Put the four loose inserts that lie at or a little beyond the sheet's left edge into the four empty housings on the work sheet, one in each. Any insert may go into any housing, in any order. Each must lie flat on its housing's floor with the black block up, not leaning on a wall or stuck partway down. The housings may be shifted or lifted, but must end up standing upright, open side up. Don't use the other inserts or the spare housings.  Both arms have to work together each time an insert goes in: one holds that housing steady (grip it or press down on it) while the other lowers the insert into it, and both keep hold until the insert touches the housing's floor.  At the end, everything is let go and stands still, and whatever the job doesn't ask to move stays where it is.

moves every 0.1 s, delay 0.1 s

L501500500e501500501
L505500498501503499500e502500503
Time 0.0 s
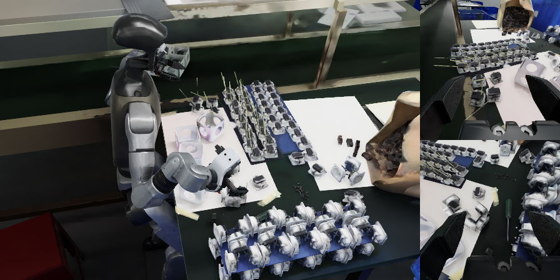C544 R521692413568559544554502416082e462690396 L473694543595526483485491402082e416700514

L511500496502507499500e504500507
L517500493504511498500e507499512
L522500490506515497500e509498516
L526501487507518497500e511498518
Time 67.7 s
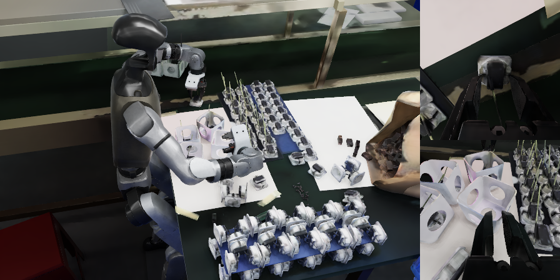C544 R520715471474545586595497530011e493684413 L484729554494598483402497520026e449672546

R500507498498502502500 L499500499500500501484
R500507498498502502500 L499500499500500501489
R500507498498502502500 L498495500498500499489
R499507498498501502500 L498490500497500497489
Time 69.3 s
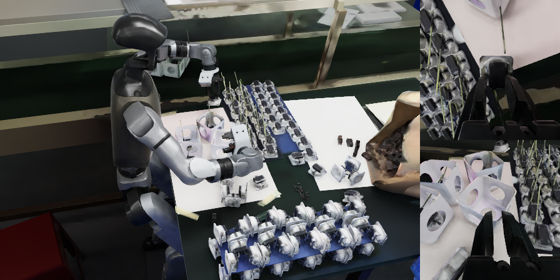C544 R520715471475545586595497530011e493684413 L505718537510595471403517520022e457670544

R499507498498501502500 L526497482
R499507498498502502500 L523497486501499499490
R499507498497502503500 L520497489
R500507497497502503500 L518497490501499498490
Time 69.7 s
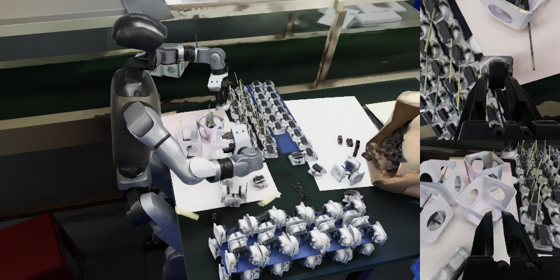C544 R520715471475544586595497530011e493684413 L512718532511595470403517519022e462671542

R500507497497502502500 L515496492
R500507497497501502500 L513496494
R499507498497501502500 L512495494
R499507497497501502500 L510496496e508493497
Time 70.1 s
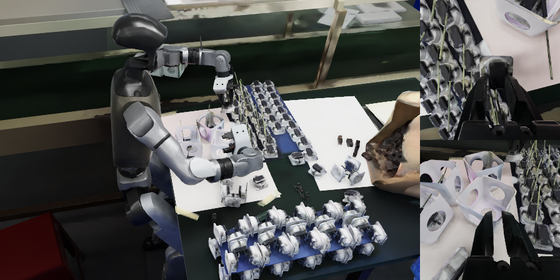C544 R520715471475545586595497530011e493684413 L516718529511595470403517518022e466672540

R499507498498501502500 L508496497e506492498
R500507497497502502500 L507496496
R500507498497502502500 L506497496499500499490
R499507498497502502500 L509495495
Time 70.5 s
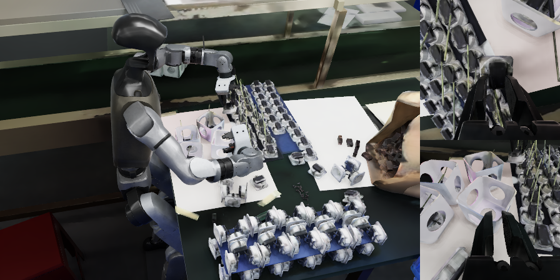C544 R520715471475545586595498530011e493684413 L518718528511595471403517518022e468671539

R500507497498502502500 L509494494
R500507497498501502500 L507494496
R499507497498501502500 L505495498
R499507498497501502500 L505495499
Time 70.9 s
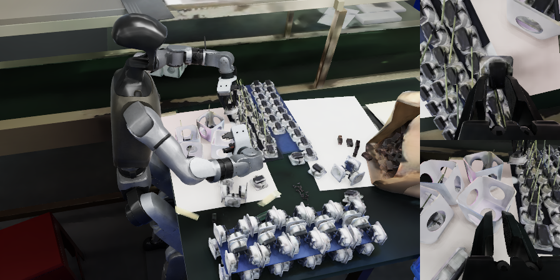C544 R520715471474544586595497530011e493684413 L519718527511595471403517518021e469671538

R499507498497502502500 L504495499
R500507497497502502500 L504494498
R500507497497502502500 L504494498
R499507497497501502500 L503495499
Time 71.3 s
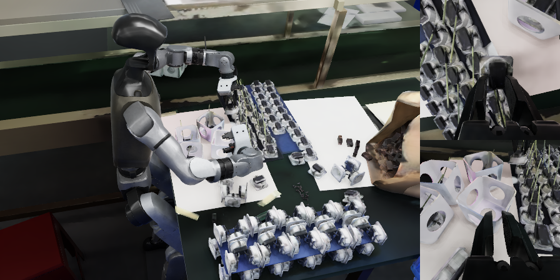C544 R520715471475545586596497530011e493684413 L520718527512595471403518518021e469671538

R499507497497501502500 L502497499
R500507497497501502500 L501498499
R500507497497501502500
R499507497497501502500
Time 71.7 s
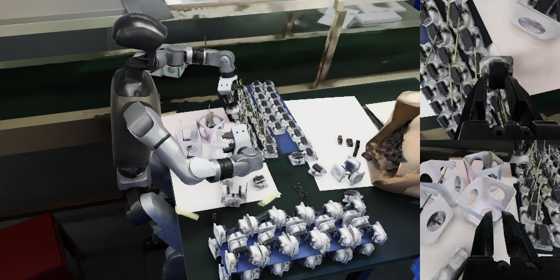C544 R520715471475545586595497530011e493684413 L520717527512595470404519519021e469670538

R499507498498501502500
R499507498498501502500
R499507497497502502500 L501499498499500499490e500500500
R499507498497502502500 L504496488497500499490e502499499
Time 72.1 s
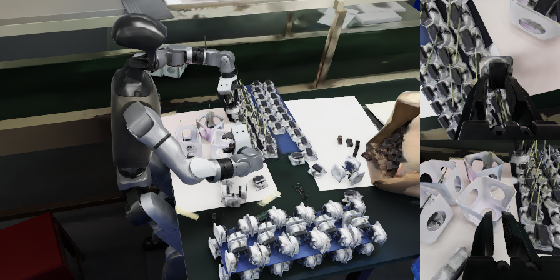C544 R520715471474544586595497530011e493684413 L520717527513595470404519519021e470670538

R500507497497502502500 L508490474494500499490e504498497
R499507497498501502500 L509486459491500500490e507496495
R499507497498501502500 L505485447489500501490e509496494
R499507498498501502500 L499484442489500504490e509494494
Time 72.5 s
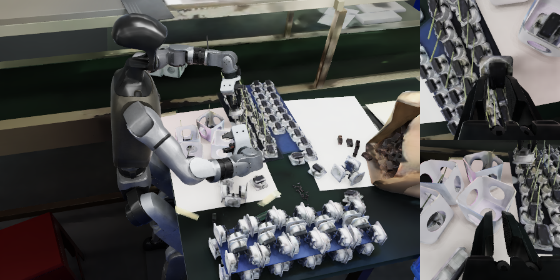C544 R520715471475544586595497530011e493684413 L524712516514592463404522517021e472669537

R499507498497501502500 L492485439489501507490e510494492
R499507498497501502500 L485487440491502509490e511493491
R499507498497501502500 L477491446493502511490e510493492
R500507497497502503500 L472494453495502512490e509493492
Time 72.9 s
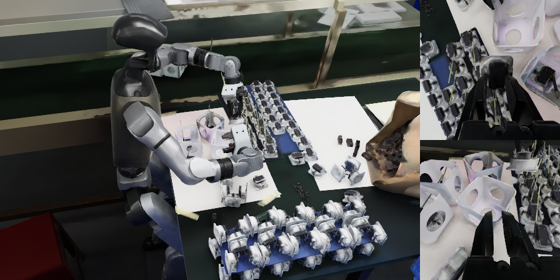C544 R520715471475544586595497530011e493684413 L521707496507588453403517517021e475667534

R499507497497502503500 L471497462497502512490e508495493
R499507497497501502500 L475499472499502511490e506496494
R499507497497501502500 L483500483500501507490e504498495
R499507497497501502500 L491501492500501504490e502499498
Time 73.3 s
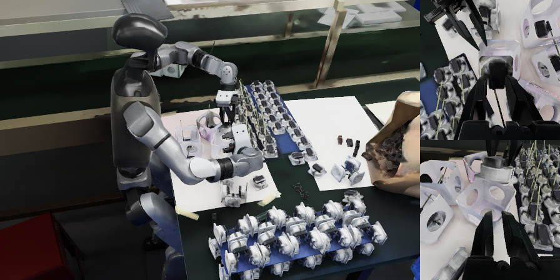C544 R520715471475544586596497529011e493684413 L513705485495587451402505520021e477665533

R499507497497501502500 L496501497
R500507497497501502500
R499507497497501502500
R499507497497501502500
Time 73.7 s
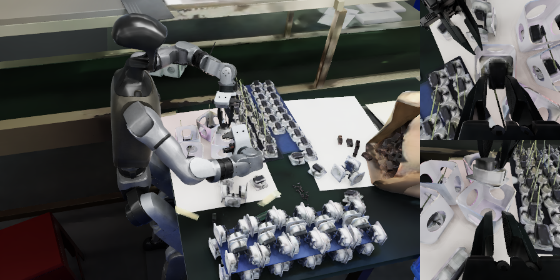C544 R520715471475545586596498529011e493684413 L512705484494587451402504520021e477664532

R499507498498501502500
R499507497497501502500
R499507497497501502500
R499507498497501502500
R499507497497501502500 L501500496
R499507497497502502500 L502500493
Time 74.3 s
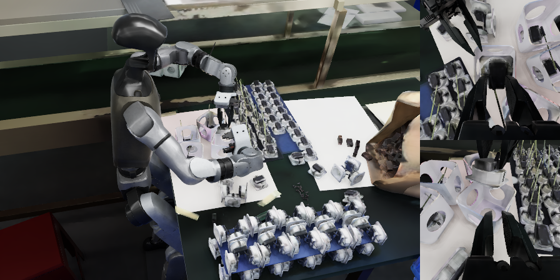C544 R520715471475544586595497530011e493684413 L512705484494587451402504520021e478665532

R499507497497501502500 L502511493505499500490
R500507497497501502500 L501522497509499500490
R499507497497501502500 L501530499513499500490
R499507498498501502500 L501532501514499500490
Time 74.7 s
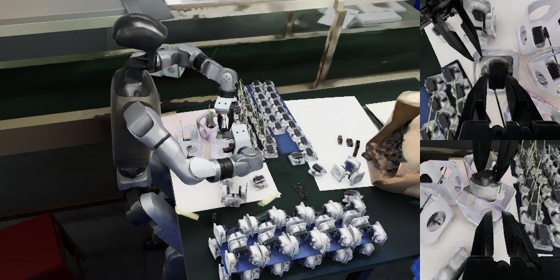C544 R520715471475545586596498530011e493684413 L512711481492590457402502521021e481666528

R499507497498501502500 L502531502514498500490
R499507497497501502500 L502529504514498499490
R499507497497501502500 L502526504513498499490
R499507497497501502500 L502523504511499499490
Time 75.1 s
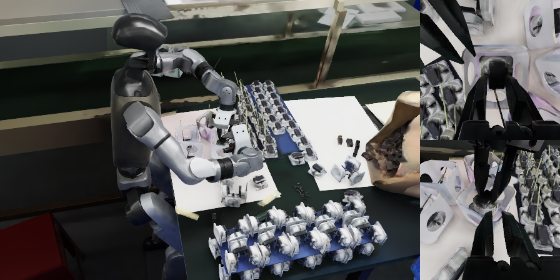C544 R520715471475544586595497530011e493684413 L511720480491595470402498521021e483668523

R499507497497502502500 L503519504509499499490
R499507497497502502500 L503515504507499499490
R499507497497502502500 L501513504506499499490
R499507497497501502500 L501511504505499499490
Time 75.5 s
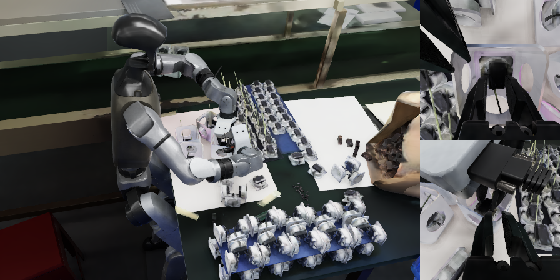C544 R520715471475545586596497529011e493684413 L512725480492597478402497520021e485670520

R499507497497501502500 L501510504504500499490
R499507497497501502500 L501509503503500499490
R499507497497501502500 L500509503
R499507497497501502500 L500509502503500500490
